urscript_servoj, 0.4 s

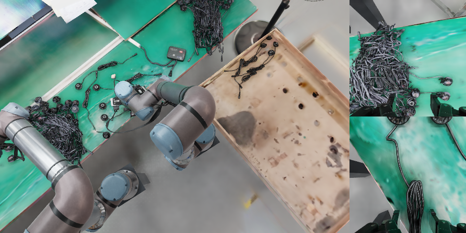R joints 103 -85 139 -145 -89 126, 329 -17 160, 0 0 -100, 93 -37 0, 48. L joints 110 -90 102 -101 -89 20, 408 519 397, -1 0 -100, 0 100 0, 56. Camera -97 -16 1508, 19 -12 -97, -53 -85 0
servoj([1.7939, -1.4787, 2.4275, -2.5306, -1.5616, 2.1910]) # right
rq_move(115) # right
servoj([1.9136, -1.5714, 1.7822, -1.7681, -1.5611, 0.3503]) # left
rq_move(91) # left

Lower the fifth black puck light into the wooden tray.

servoj([1.7936, -1.4782, 2.4275, -2.5316, -1.5618, 2.1906]) # right
rq_move(232) # right
rq_move(93) # left
